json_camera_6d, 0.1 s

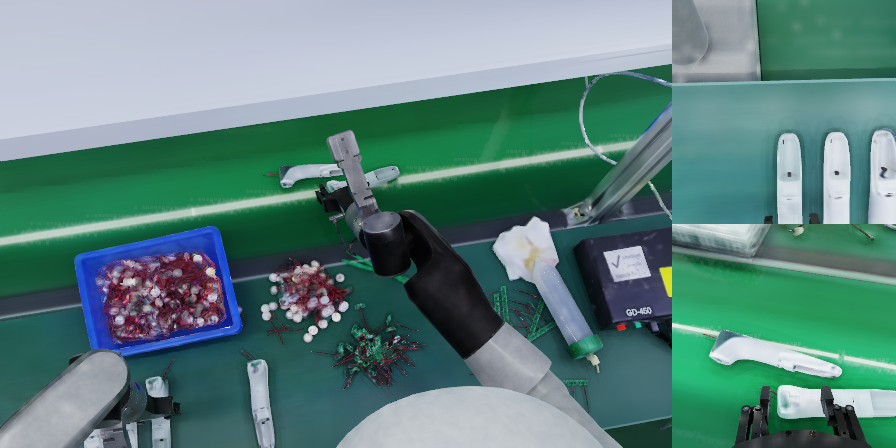R 4 -69 1144, -28 -40 87, 93 -34 14, 49. L -287 300 979, 0 41 91, -99 16 -7, 35. Camera 1073, 0 -38 -93
{"right": {"position": [0.004, -0.069, 1.144], "rotation": [-0.245, -0.849, -0.468, 0.929, -0.343, 0.136], "gripper": 0.049}, "left": {"position": [-0.287, 0.300, 0.979], "rotation": [0.170, 0.899, -0.404, -0.985, 0.155, -0.068], "gripper": 0.035}}

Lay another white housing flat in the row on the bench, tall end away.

{"right": {"position": [0.000, -0.069, 1.144], "rotation": [-0.243, -0.849, -0.469, 0.928, -0.345, 0.144], "gripper": 0.049}, "left": {"position": [-0.287, 0.291, 0.961], "rotation": [0.169, 0.902, -0.397, -0.986, 0.155, -0.067], "gripper": 0.034}}
